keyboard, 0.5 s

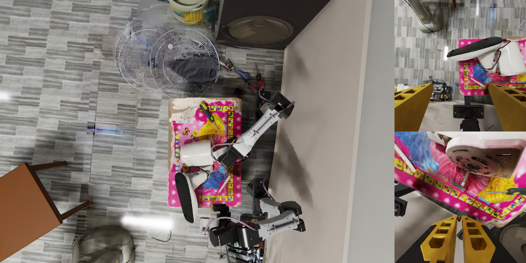R 174 1392 -27, -2 100 -1, -49 0 87, 6. L 71 1219 -337, -45 90 0, 3 1 100, 94. Camera 1529, 0 100 4, 100 0 0

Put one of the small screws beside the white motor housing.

R> d9 f45 s42 q20 x4
